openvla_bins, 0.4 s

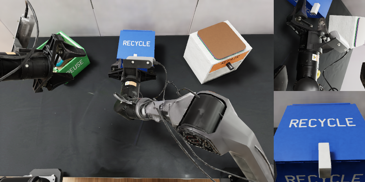R -11 -106 746, 7 -69 72, 100 4 -6, 98. L -162 -67 514, 64 -12 76, 52 -66 -54, 78. Camera 718, -3 -44 -90

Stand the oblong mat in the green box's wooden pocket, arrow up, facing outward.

130 149 104 122 127 121 251 128 128 128 128 128 128 201
